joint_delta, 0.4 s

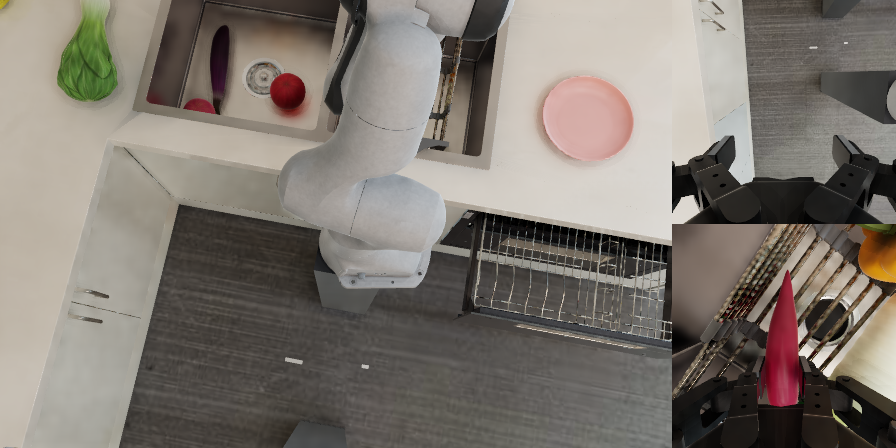R joints -98 28 2 -160 -6 190 -81, -15 -587 165, 3 -2 -100, -81 -59 -1, 28. L joints -1 -40 0 -154 -1 114 46, 334 242 534, 1 -1 -100, -100 2 -1, 85. Camera -6 -7 1498, 4 -21 -98, -98 -18 0

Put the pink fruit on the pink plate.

R495484504494498490500512
